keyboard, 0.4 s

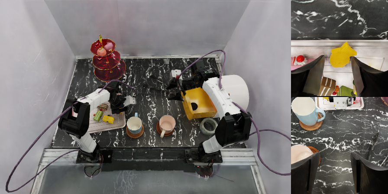R 106 724 450, -91 42 -1, -5 -7 100, 58. L -196 932 458, 27 96 10, 16 5 -99, 49. Camera 953, -2 86 51, 100 2 0

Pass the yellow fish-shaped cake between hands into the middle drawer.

R> a33 w5 k3 q1 j9 x1 L> x1
